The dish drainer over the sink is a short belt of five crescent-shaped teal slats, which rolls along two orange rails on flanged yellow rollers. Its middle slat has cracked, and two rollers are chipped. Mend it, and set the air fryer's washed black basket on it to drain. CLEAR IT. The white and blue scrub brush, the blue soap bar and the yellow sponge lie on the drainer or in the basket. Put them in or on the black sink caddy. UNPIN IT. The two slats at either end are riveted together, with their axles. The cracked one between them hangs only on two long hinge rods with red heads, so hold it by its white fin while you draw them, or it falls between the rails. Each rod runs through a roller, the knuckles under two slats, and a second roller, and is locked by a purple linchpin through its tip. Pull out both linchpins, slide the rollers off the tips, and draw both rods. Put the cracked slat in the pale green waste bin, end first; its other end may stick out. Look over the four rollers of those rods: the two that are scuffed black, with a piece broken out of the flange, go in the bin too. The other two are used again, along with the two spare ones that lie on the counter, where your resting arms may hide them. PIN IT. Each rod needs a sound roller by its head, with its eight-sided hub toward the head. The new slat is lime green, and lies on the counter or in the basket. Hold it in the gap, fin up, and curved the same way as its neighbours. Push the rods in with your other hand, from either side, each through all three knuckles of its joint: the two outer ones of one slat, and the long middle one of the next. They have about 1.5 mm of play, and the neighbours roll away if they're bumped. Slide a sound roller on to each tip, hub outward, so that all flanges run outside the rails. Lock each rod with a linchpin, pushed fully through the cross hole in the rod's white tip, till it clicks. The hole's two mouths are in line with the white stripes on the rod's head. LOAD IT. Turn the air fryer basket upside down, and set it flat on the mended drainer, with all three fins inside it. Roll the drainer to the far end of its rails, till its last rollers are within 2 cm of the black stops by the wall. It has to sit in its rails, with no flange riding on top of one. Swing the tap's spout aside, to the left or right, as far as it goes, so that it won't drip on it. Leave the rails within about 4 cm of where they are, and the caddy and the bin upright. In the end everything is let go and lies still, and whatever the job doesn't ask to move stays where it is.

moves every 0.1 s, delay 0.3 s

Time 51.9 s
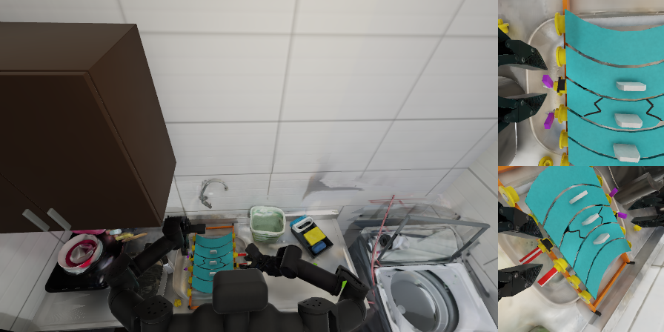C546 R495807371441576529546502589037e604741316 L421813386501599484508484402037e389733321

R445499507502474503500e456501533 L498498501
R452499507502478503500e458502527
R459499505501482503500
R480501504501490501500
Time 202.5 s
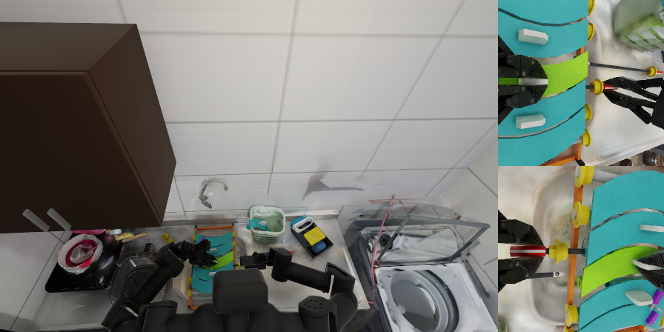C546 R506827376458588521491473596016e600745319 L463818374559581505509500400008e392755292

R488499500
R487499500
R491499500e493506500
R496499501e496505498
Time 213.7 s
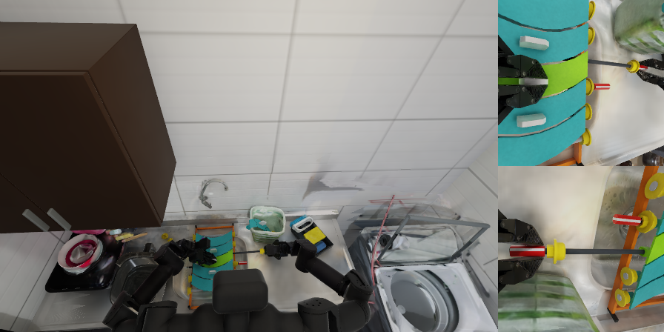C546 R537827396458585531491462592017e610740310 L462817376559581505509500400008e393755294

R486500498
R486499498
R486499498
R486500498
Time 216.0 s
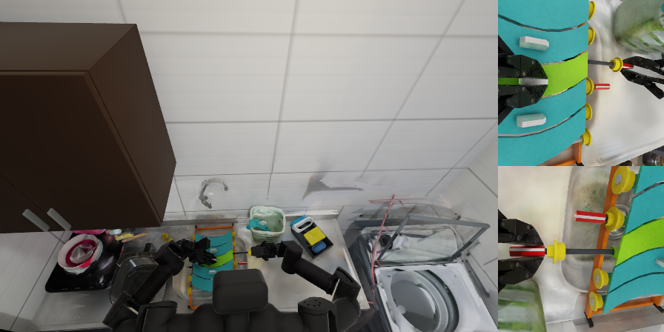C546 R519826394458585531491462592017e602746315 L462817376559581505509500400008e393755294

R490500499
R489500499
R490500499
R490500499
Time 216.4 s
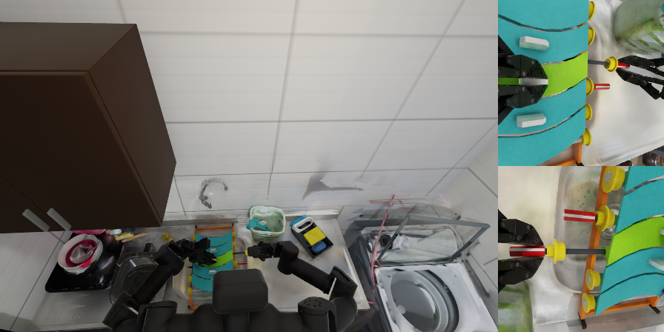C546 R514826394458585531491462592017e600747316 L462817376559581505509500400008e393755294

R489500499
R489500499
R489500499
R489500499
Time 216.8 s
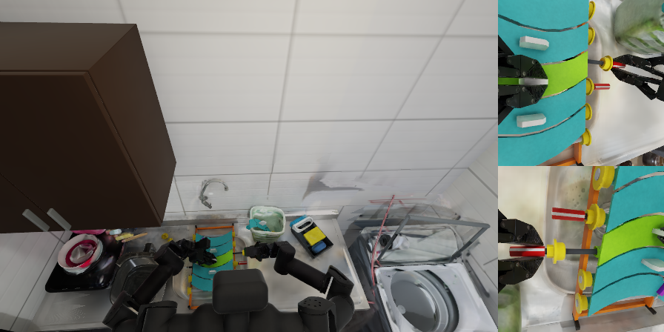C546 R510826394458585531491462592017e597748317 L462817376559581505509500400008e393755294

R489500499
R490500499
R490501499
R490501499
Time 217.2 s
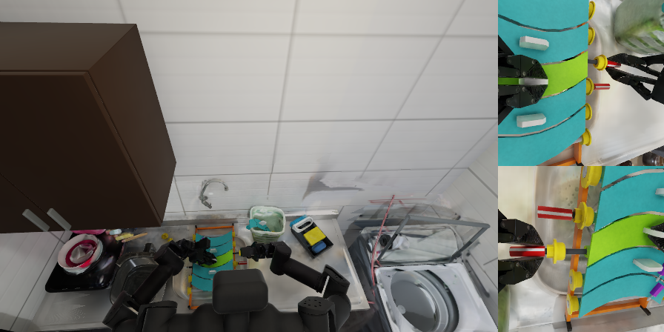C546 R505826393458585531491462592017e594750318 L462817376559581505509500400008e393755294

R490501499
R490501499
R490501499
R490501499e490507500
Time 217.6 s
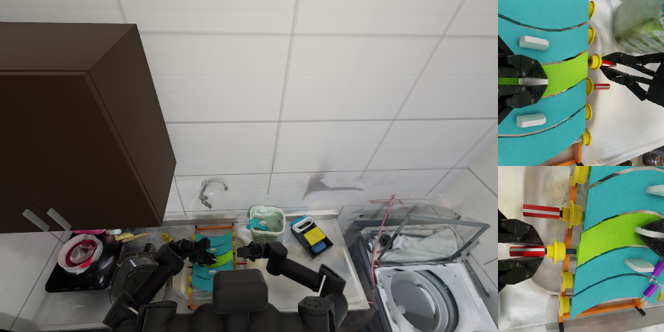C546 R501826393457585531491462592017e591751320 L462817376559581505509500400008e393755294

R494501499e493505499
R498501499
hold
hold
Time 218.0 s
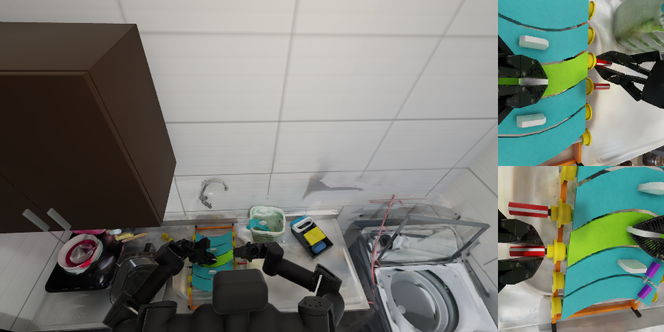C546 R497826392458585531491462592017e589753320 L462817376559581505509500400008e393755294

R500501500493500499490 L500500500500500500518
R499501499486500498490 L500500500500500500518
R498499501486501498490 L500500500500500500515
R499498504488501499490 L499501500500499500506
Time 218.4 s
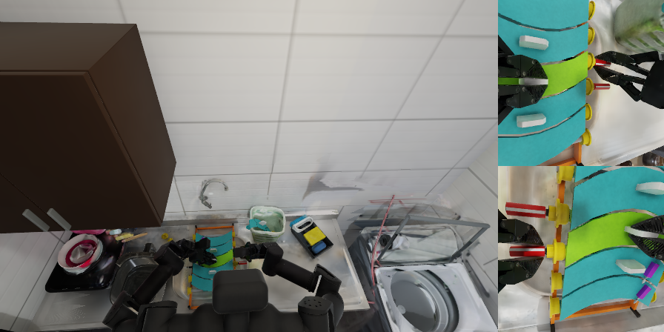C546 R497827392458587527491466594017e587752321 L462817376559581505509499400010e393755294

R500499504493501500490
R501499505 L500501499
R501499503 L493487499
R501499503 L485473498
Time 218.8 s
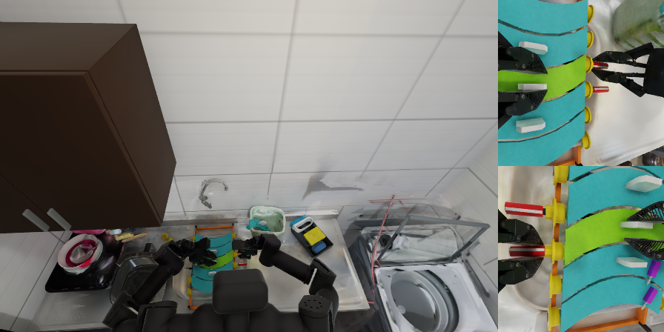C546 R497827391459591511490483598017e583751326 L462817376559581506509500400025e392755294

R501499503 L484476501500502502500
R501499503 L490486500499503503500
R500499503 L488492505498509508500
R500499502 L481494509498514512500
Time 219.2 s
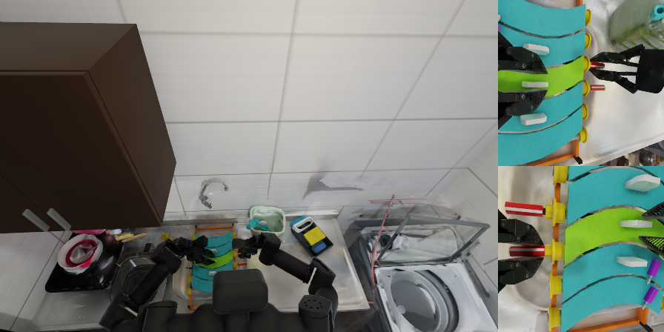C546 R497827391459591511491484598017e583751327 L459810375559581504508499400025e390753295

L471495520499517515506
L464496525499520517506
L460496529500521518508
L461496530500521517506
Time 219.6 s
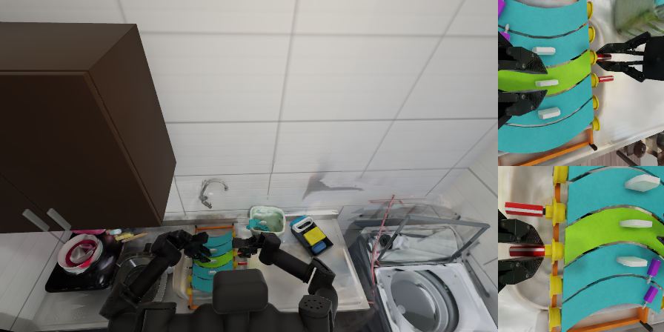C546 R497827392459591512491483598017e583751327 L452808377546588491490495401026e390748304

L461497529500520517507e508473539
L461497528500520517505e509472537
L458497528501521517506
L460499528502521517500
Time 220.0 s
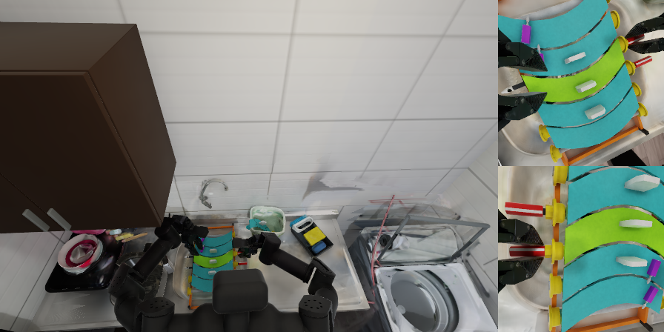C546 R497827392459591512491483598017e583751327 L437808387519596479462488408035e394741319

L463502525503520516505
L464503524503521516500e513480523
L464506524504521516500e511480520
L462506525505521516500
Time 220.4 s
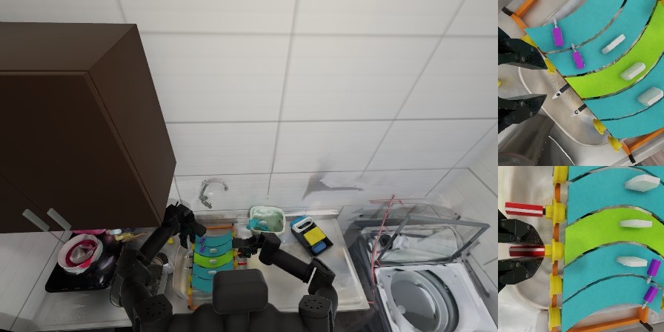C546 R497827392459591512491483598017e583751327 L420809397489598481439478424041e399733331

L464508523505522515500
L466511521506522514500
L467513519507522513500
L467514518506522513500
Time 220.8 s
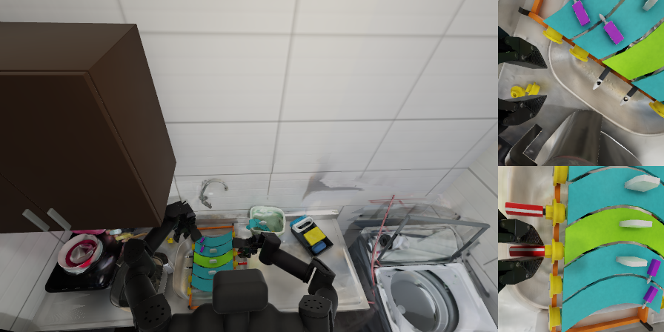C546 R497827392459591512491483598017e583751327 L406812407464593495424468444042e402727337

L470512514505519512500
L475509511504516510500
L485505505502508505500
L493502499
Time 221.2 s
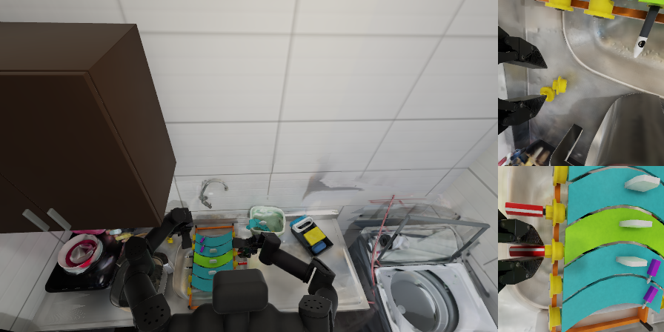C546 R497827392459591512491483598017e583751327 L396817415451586516416459463042e402726337

hold
hold
hold
hold
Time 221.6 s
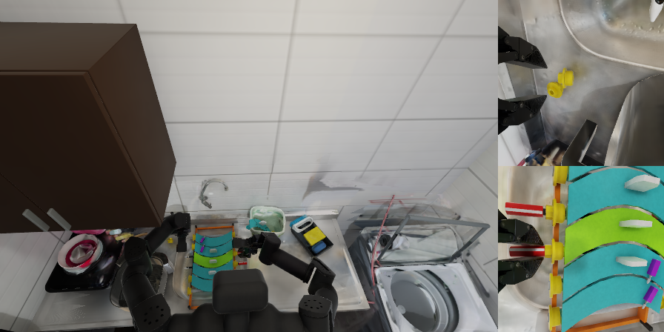C546 R497827392459591512491483598017e583751327 L391818417448582523416455471042e401726336

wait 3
L498512499502502501500
L495524497503503501500
L494525494
L494517496500501501500
L494515502
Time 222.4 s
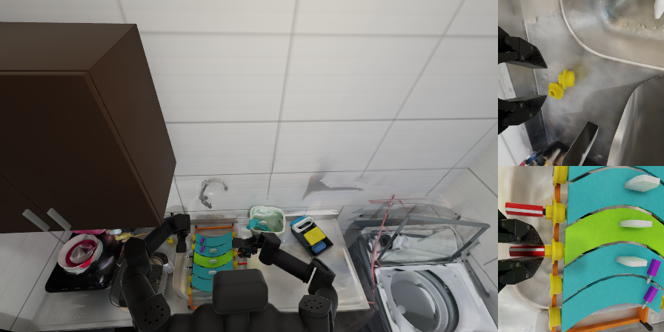C546 R497827392459591512491483598017e583751327 L390821418448581526415456471042e400727336

L493519503
L496513502500500500460
L500504501500500500460
L501500501500500500468
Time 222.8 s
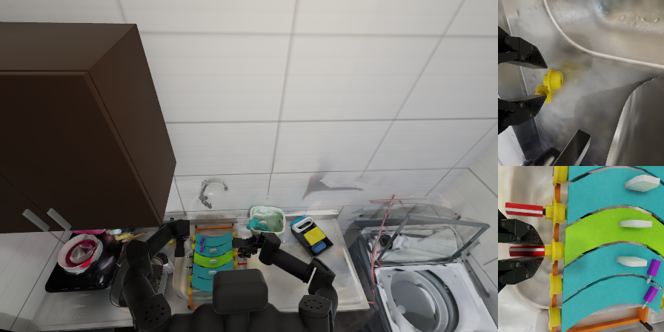C546 R497827392459591512491483598017e583751327 L388829417448581528415455472042e401730335

L501500500500500500481
L501500500500500500481
L501500501500500500481
hold
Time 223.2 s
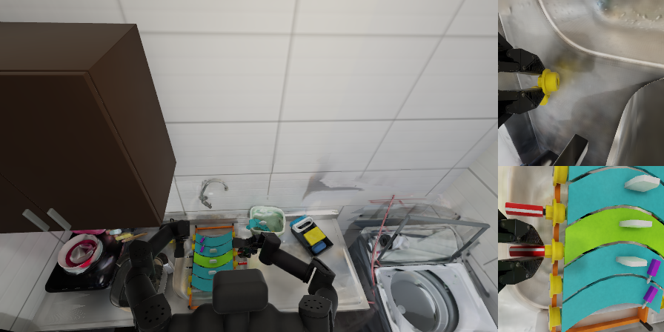C546 R497827392459591512491483598017e583751327 L387831418448581528415455472021e403731335

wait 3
L501490499500499500490
L501480498499498499490
L501482498499495498490
L499488497500492497490
L505495491498485495490
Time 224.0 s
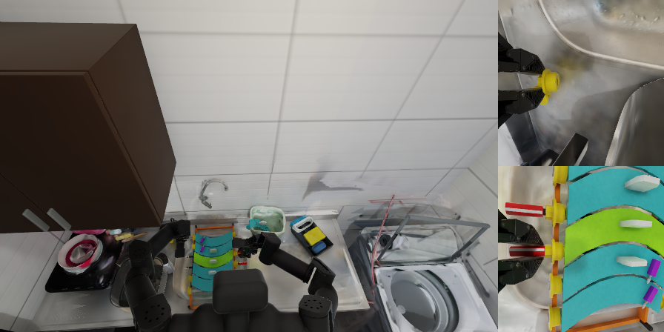C546 R497827392459591512491483598017e583751327 L388828417448582526415455472021e403730335

L507497487497478493490
L511499486498476491490
L512500485498475491490
L511501483498475491490
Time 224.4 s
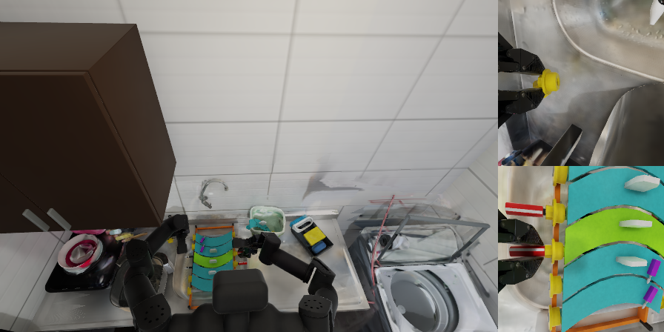C546 R497827392459591512491483598017e583751327 L389824413450585513420460455021e403729336

L513501483498475490490
L512501482499475490490
L511501482500475490490
L511501481501475490490
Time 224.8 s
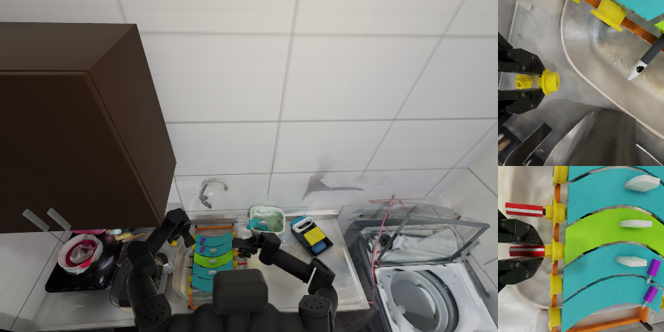C546 R497827392459591512491483598017e583751327 L395824407461592494436468430021e404732336

L510501481501475490490
L510501480501475490490
L509501480502475490490
L510501480503476490490
